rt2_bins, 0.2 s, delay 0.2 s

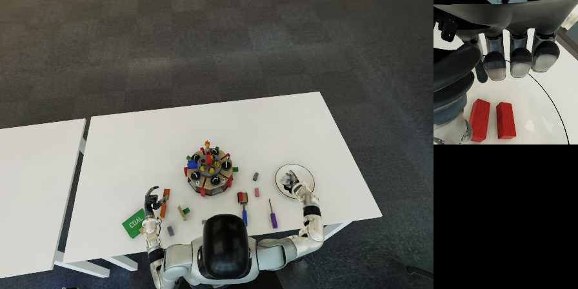R 338 -318 50, 16 -39 -91, -84 -54 8, 50, tips -15 -66 138, -16 -129 135, 2 -82 86, 16 -84 82, 28 -86 76. L 297 258 116, 71 -69 15, 70 71 -5, 48, tips 13 67 138, 11 128 135, 17 82 84, 30 83 78, 44 87 71. Camera -136 10 1121, 56 0 -83, -2 -100 -2

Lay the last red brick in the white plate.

0 126 148 130 142 133 118 77 128 128 128 128 128 128 128 128 128 128 128 128 128 128 128 128 128 128 128 128 128 97 128 128 128 128 128 128 128 128 128 128 128 128 128 128 128
